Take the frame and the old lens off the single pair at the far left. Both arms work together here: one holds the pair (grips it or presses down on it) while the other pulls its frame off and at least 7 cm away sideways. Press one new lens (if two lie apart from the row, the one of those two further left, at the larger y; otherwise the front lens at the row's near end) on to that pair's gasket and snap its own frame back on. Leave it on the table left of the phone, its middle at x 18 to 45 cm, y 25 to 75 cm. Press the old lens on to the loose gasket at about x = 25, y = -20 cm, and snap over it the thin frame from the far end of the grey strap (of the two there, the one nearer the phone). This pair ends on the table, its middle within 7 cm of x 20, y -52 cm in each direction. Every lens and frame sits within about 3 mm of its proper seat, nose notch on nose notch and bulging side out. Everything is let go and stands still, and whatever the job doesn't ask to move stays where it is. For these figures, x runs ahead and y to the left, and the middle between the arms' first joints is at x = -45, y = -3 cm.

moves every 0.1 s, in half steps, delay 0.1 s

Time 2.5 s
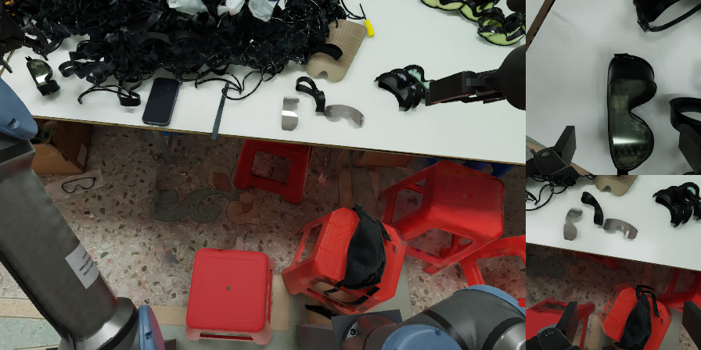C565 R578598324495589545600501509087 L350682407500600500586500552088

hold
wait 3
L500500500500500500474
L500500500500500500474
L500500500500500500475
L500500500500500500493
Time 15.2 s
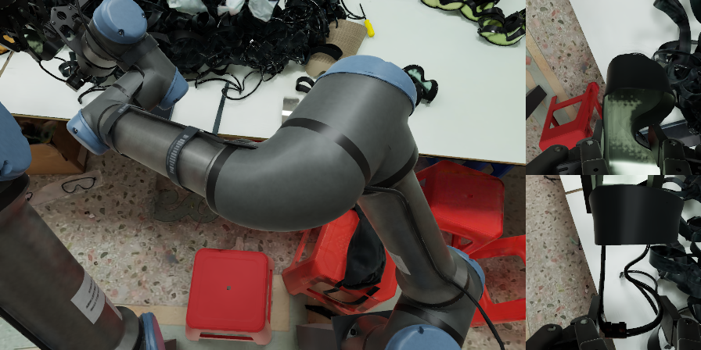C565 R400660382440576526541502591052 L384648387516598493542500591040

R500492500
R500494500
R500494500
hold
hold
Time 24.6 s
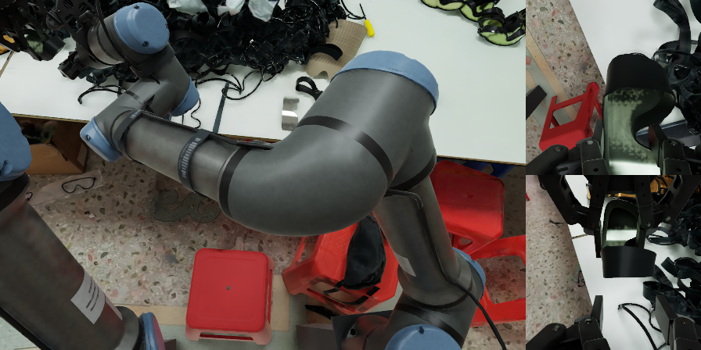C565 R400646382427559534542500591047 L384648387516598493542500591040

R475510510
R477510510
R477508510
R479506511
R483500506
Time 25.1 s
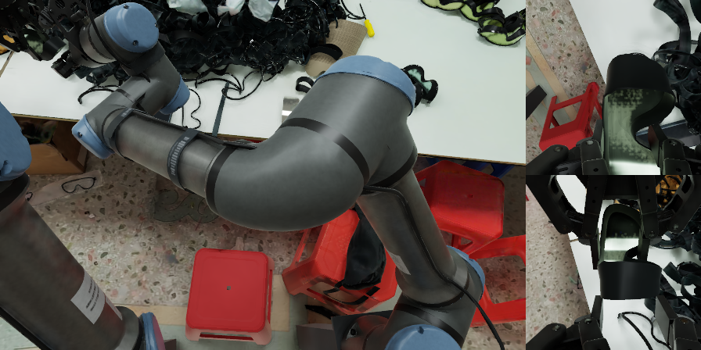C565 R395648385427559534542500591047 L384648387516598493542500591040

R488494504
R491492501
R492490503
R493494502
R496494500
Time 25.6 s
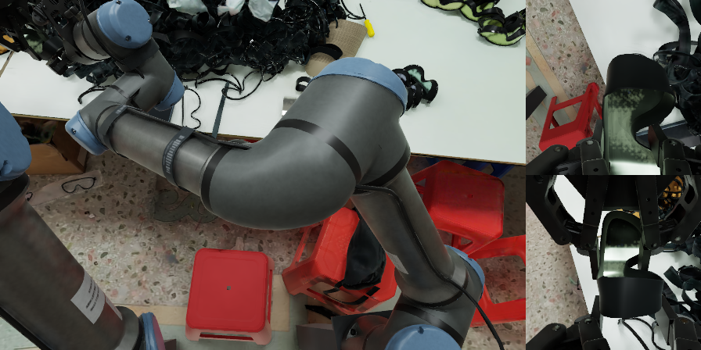C565 R393647386427560533542500591047 L384648387516598493542500591040

R498494499
R498494499 L503502499
R498494499502500501460 L503502499
R498494499502500501460 L503502499
R498494499501500503460 L503502497
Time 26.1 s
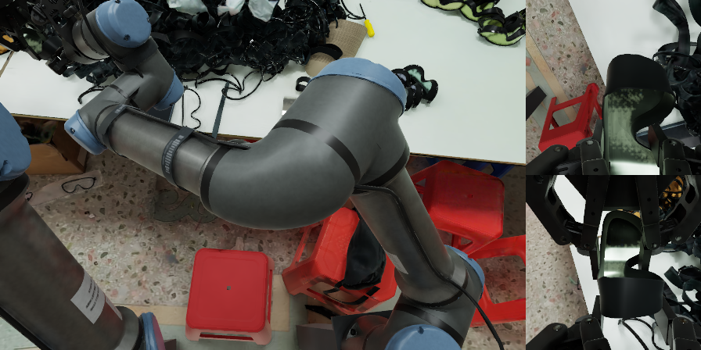C565 R392647386427560533542500591043 L384647387516598493542500591040

R500496500499500502460 L505502498
R500494500500500500460 L504502500
R500494500502500501460
R500494500
R500494500 L503502499
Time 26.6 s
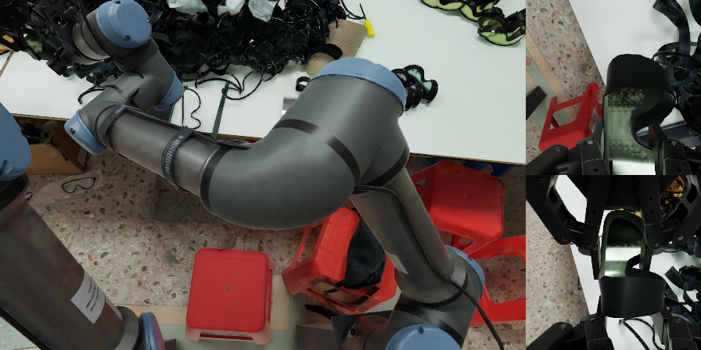C565 R392647385427560533542500591040 L384648387516598493542500591040

R500494500
R500494500
R500500500
R503506499 L503502499
R503512499
R503518499
R503524499
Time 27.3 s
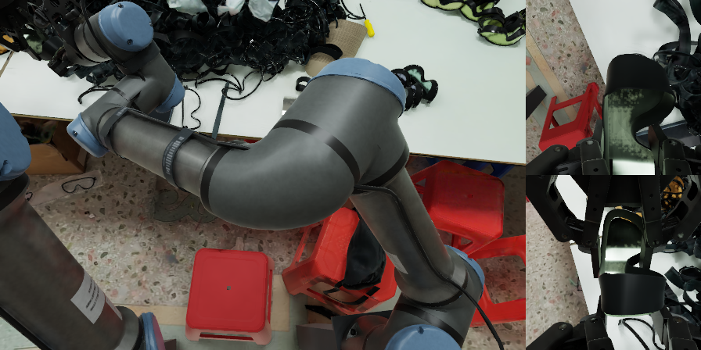C565 R393648385427559534542500591040 L384648387516598493542500591040

R503528497
R505530498
R505528498
R503518499
R503518499
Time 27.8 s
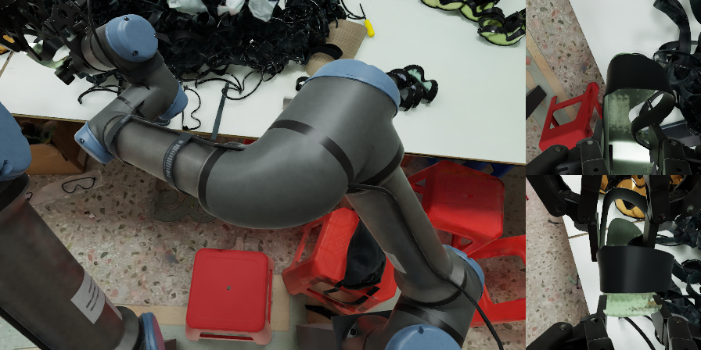C565 R393654385427559534542500591040 L384648387516598493542500591040

R503518499
R503520499
R503518499
R503518499
R504518500
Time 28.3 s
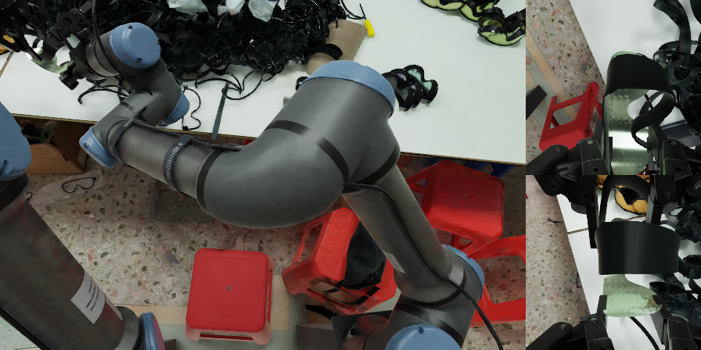C565 R394658385427559534542500591040 L384648387516598493542500591040

R503514499
R518496492
R532480484
R528476487
R510482495
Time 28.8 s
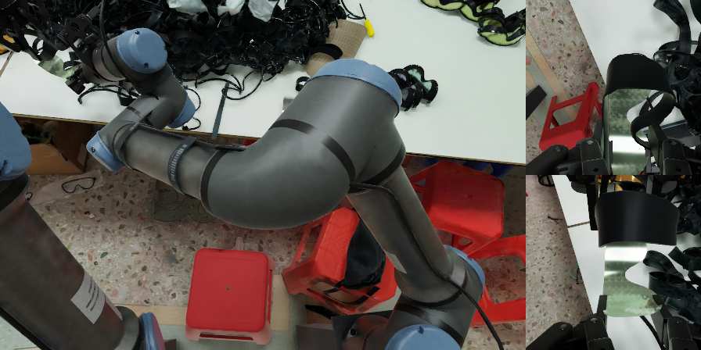C565 R397658383427560534542500591040 L384648387516598493542500591040

R500494500
R500494500
R500496500
R500496500
R500496500
R500496500
R500496500
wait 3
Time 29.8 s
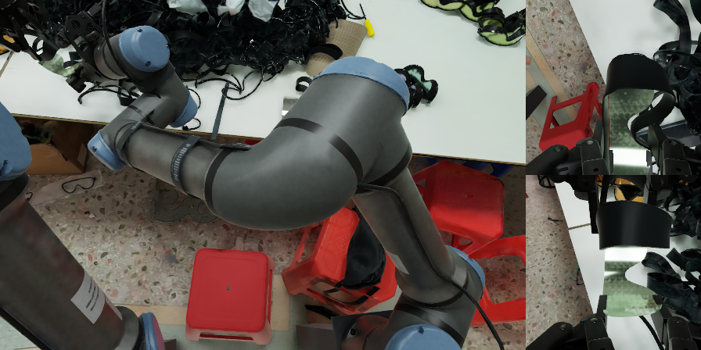C565 R398657383427559534542500591040 L384648387516598493542500591040

hold
R509502499498504499490
R536512495496512499490
R575522490495522496490
R610532482493532495490
R636536475494538493490
R655538470493542495490
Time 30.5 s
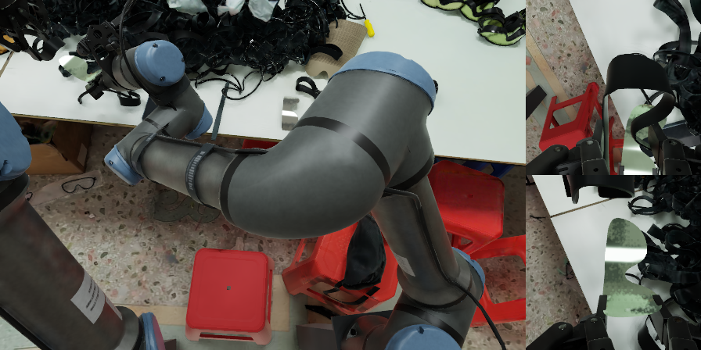C565 R413661381434562542555502584040 L384648387516598493542500591040

R661532466495540496490
R652526467497536497490
R626520469499530497490
R583512479501520498490
R537506488500510500490
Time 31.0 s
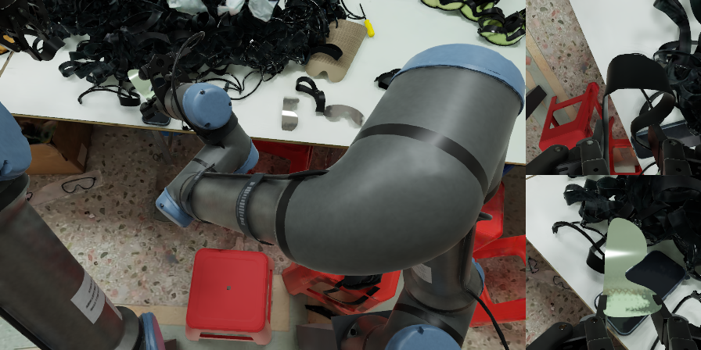C565 R446667374450565557576502565040 L384648387516598493542500591040

R508502497
hold
hold
hold
R532520506500506500490
R616562517501526498490
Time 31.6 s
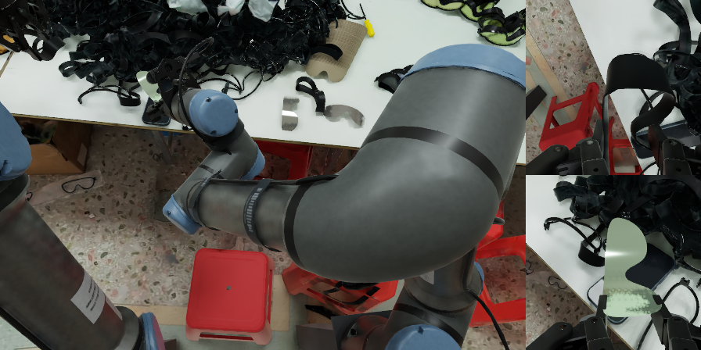C565 R448668373451565558578502563040 L384648387516598493542500591040

R721606521499550497490
R788618511501564496490
R697574501501544498490
R671552489503538499490
R623532488502526501490
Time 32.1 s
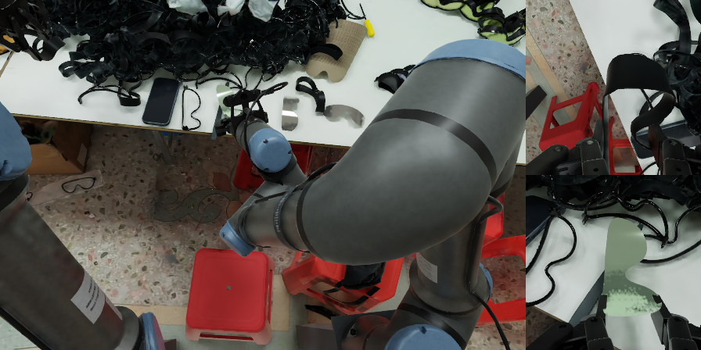C565 R492686375475565572594500533040 L384648387516598493542500591040

R606528487501522498490
R527508496
hold
hold
hold
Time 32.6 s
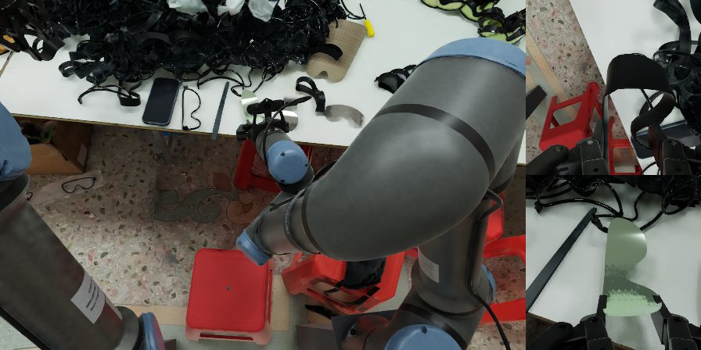C565 R507690373483565574597500523040 L384648387516598493542500591040

hold
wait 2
R500510500
R500520500
R500528500
R499526502
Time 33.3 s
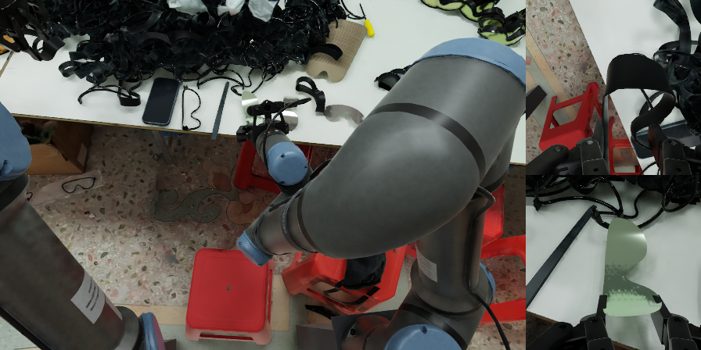C565 R507691373483564574597500523040 L384648387516598493542500591040

R499522502
R500520500
R500512500
R500506500
R500502500500500500516
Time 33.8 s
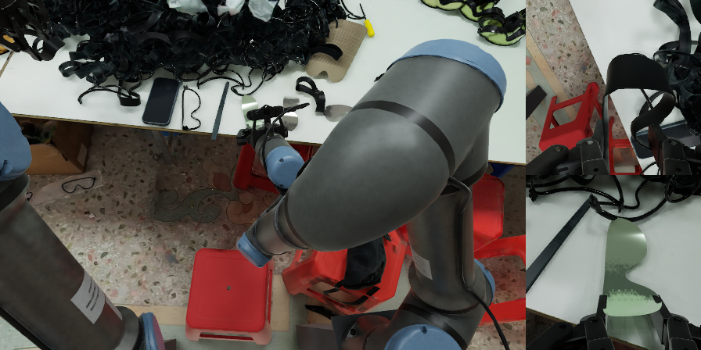C565 R507695373483564574597500523040 L384648387516598493542500591040

R500502500500500500516
R500502500500500500516
R500502500500500500511
hold
hold
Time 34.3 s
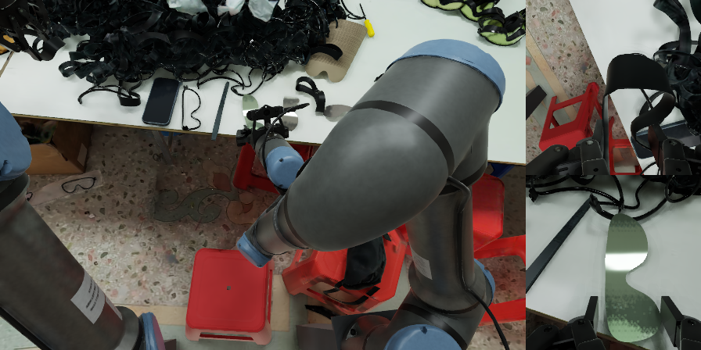C565 R507695373483564575597500523055 L384648387516598493542500591040

hold
hold
hold
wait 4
R505486482
R509472465
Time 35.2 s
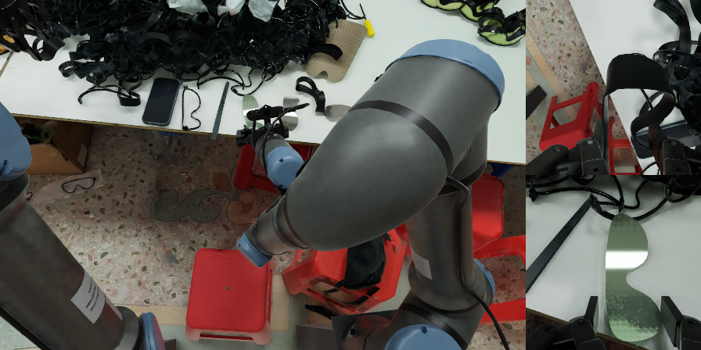C565 R507695373483564575597500523055 L384648387516598493542500591040

R512454453
R511448455
R508432462500500500488
R508422469500500500488
R506406490494502500489
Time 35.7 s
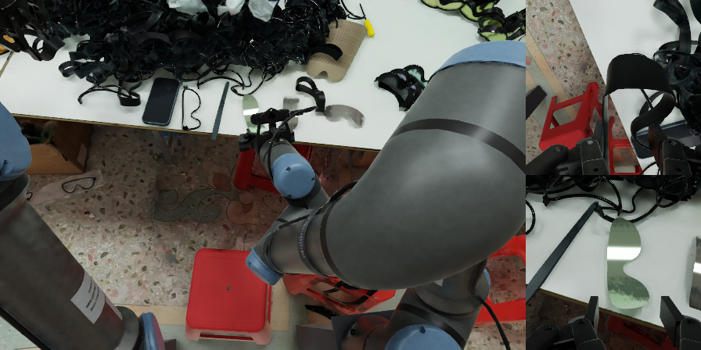C565 R509684364483565574597500523049 L384648387516598493542500591040

R507402505488502498500
R505400536476506495500
R504406555468508494500
R506408569462512492500
R506408567462512492500
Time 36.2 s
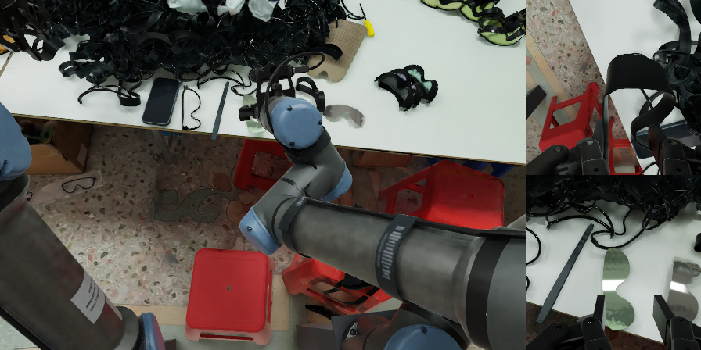C565 R510663370488576564598499519044 L384648387516598493542500591040

R506408567462512492500
R506408567464510493500
R503444542476506495500
R502478516490502498500
hold
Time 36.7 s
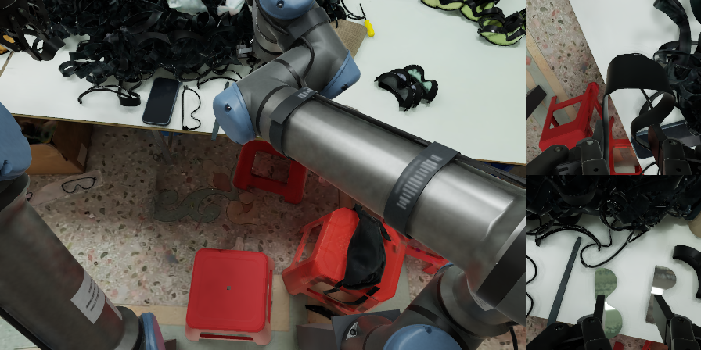C565 R511646383497590543599498512044 L384648387516598493542500591040

hold
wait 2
R510520508492504499500
R530568527475512499500
R560628545451522498500
R584664550437528501500
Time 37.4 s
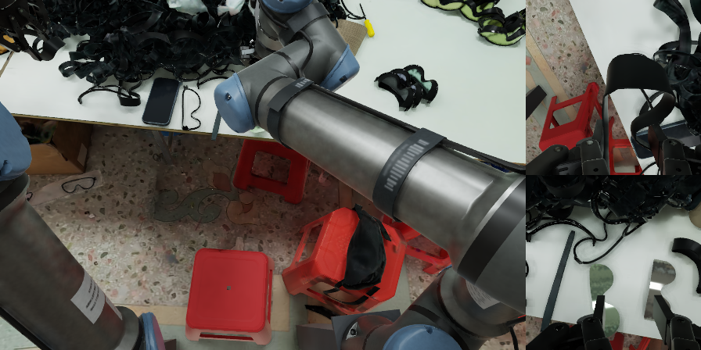C565 R514653385499594534600498508044 L384648387516598493542500591040

R587658540437530503500
R566612523455524504500
R531554508478512502500
R508514501496504500500
hold
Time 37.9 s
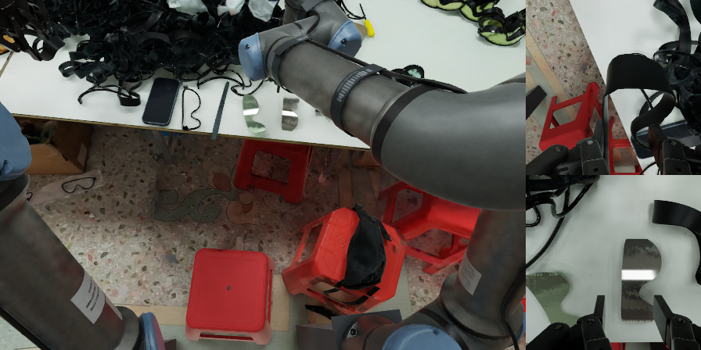C565 R528678392500600500600500491044 L384648387516598493542500591040

hold
hold
hold
R504530495
R510582485500506500500
R515604478500506500500
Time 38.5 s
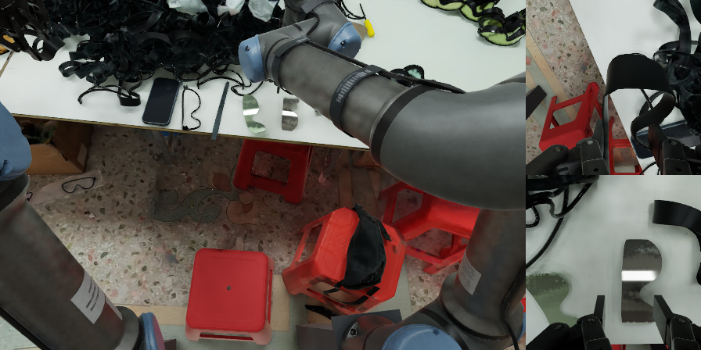C565 R528681391500600500600500490044 L384648387516598493542500591040

R510570485
R504522495
hold
hold
hold
R502500501500502500460
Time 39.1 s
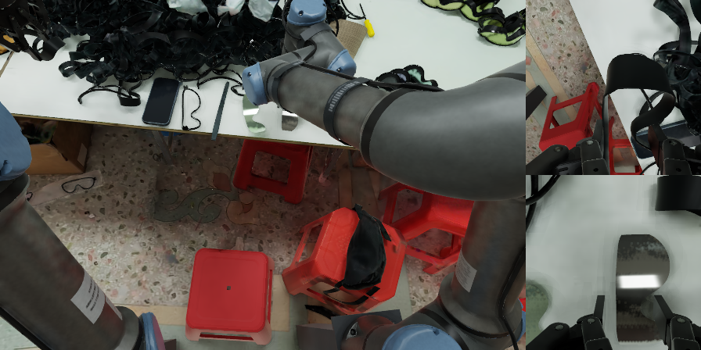C565 R530692389500600500599500488044 L384648387516598493542500591040

R502500501500502500460
R502500501500500500460
R500500500500500500473
R500500500500500500481
R500500500500500500481
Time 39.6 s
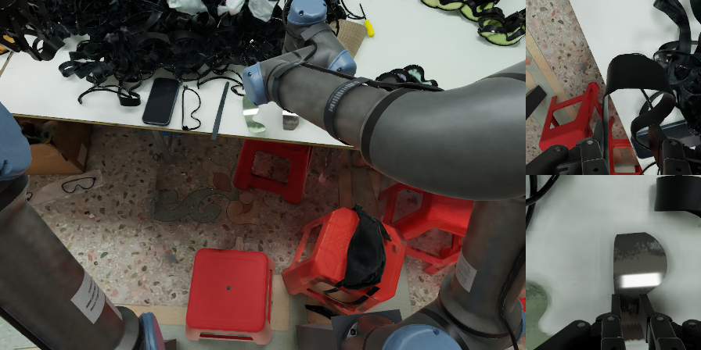C565 R530692389500600500599500488018 L384648387516598493542500591040

R500500500500500500481
hold
hold
hold
hold
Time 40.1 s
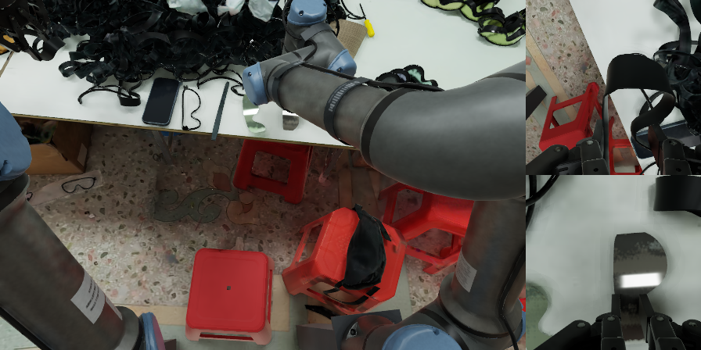C565 R530692389500600500599500487018 L384648387516598493542500591040

R500486500
R500472500
R500442500
R499424502
R499410502
R499412502
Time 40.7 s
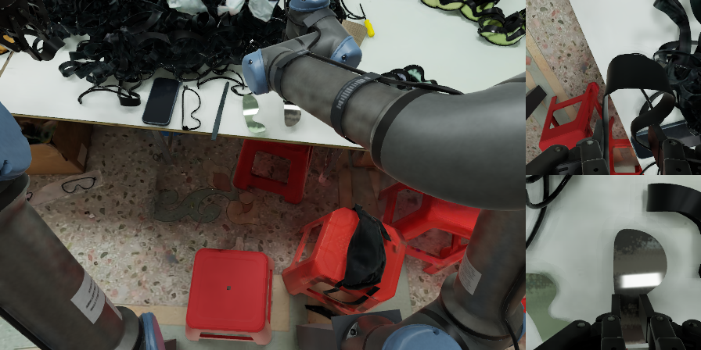C565 R530683389500600500599500487018 L384648387516598493542500591040

R500440500
R500472500
R500496500
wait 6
L504502495
L511508483493498495490
L522516466487498489490
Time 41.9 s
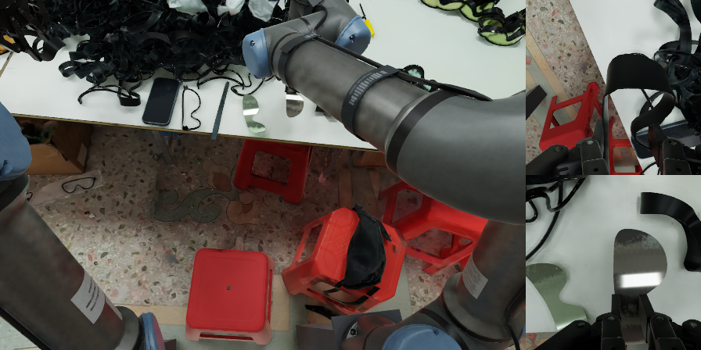C565 R530673389500600500599500487018 L384648386517598492542500591040

L535522447479496481490
L545530429473494477490
L557532415466490472490
L566526401461488468490
L574518391457486462490
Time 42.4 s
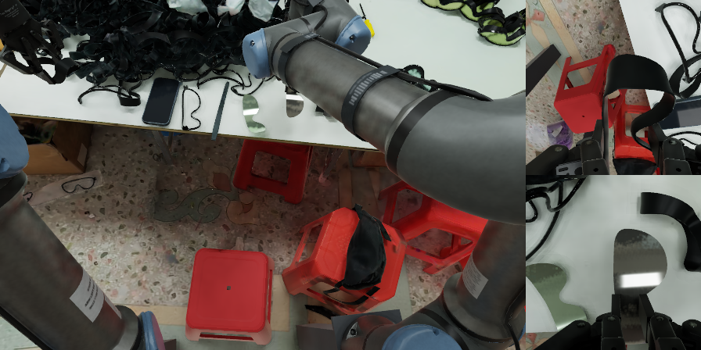C565 R530673389500600500599500487018 L394654372533591474539512592040

L581504385451484460490
L585490385448482456490
L589474386444480457490
L586456394442476456490
L584438404439474457490
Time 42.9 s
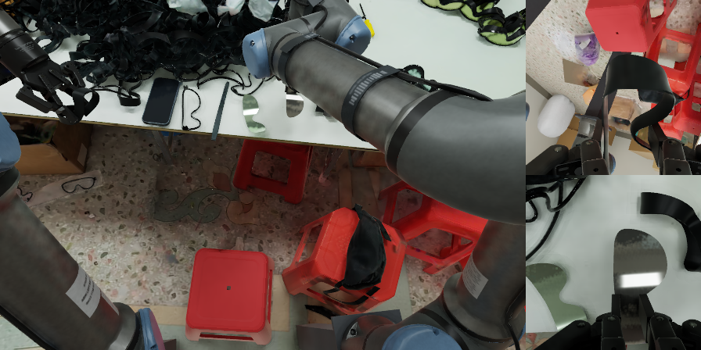C565 R530673389500600500599500487018 L414652346564559450534536587040

L579424417437474456490
L571414433435474458490
L561406453434472459490
L551402468435472462490
L541402484436474465490
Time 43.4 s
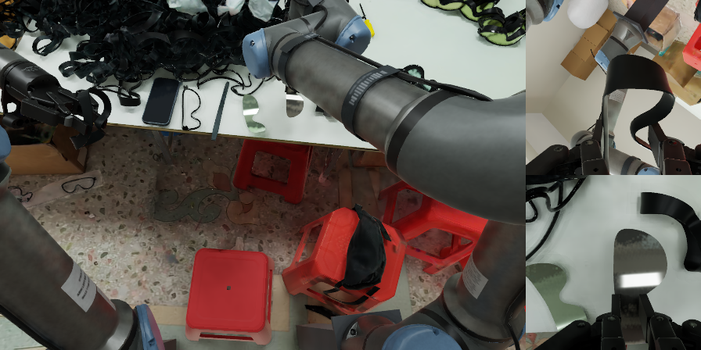C565 R530673389500600500599500487018 L429635330585511448534562570040

L529406498439476468490
L519412512441478471490
L512422520445480475490
L505434526449482476490
L500446528454484480490
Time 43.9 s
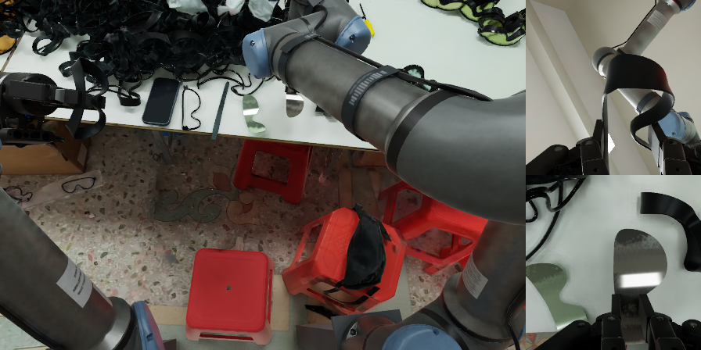C565 R530673389500600500599500487018 L436613331590466473543581540040

L497456529460488482490
L495466524466490487490
L495476519476494491490
L496486511487496495490
L498492506
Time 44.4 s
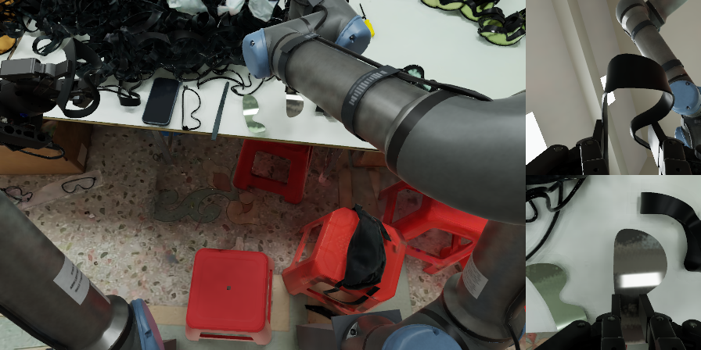C565 R530673389500600500599500487018 L436604336587451492550584521040

hold
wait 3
R489496500501500503490
R460482497505500510490
R418464490511500521490
R375440479517500534490
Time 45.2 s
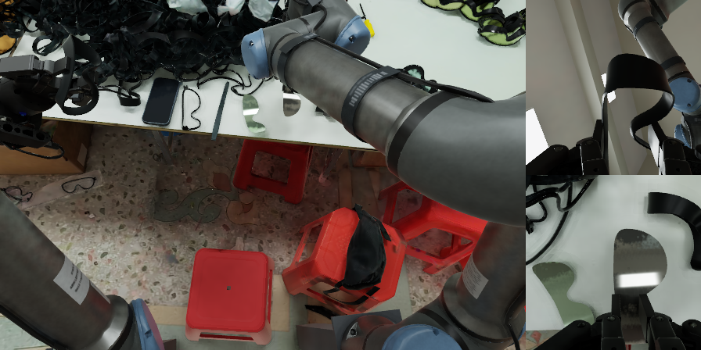C565 R526672389496600502599504487018 L436603336586450493550584520040

R345418468519498546490
R324394451520496555490
R315376428520492559490
R316360405517488562490
R330348385514484563490
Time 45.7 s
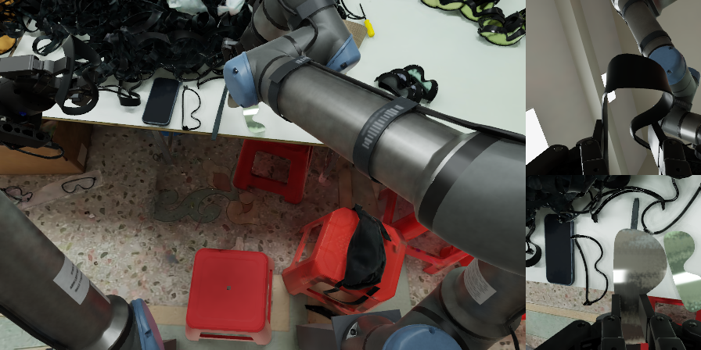C565 R489650378458589516590543494018 L436604336586450493550584520040

R351346369508480561490
R376350360507478559490
R403366362504476551490
R431386373503478542490
R455414399501482530490
